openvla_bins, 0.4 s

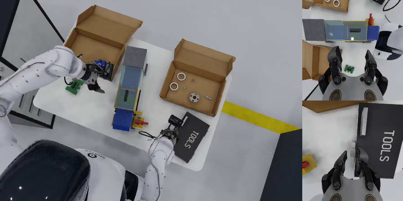R 104 162 1258, 28 -27 92, 86 50 -12, 26. L -210 -75 1106, 55 30 78, -17 95 -25, 74. Camera 1321, 1 -25 -97

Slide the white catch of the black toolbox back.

128 128 128 127 128 129 65 128 128 128 128 128 128 174
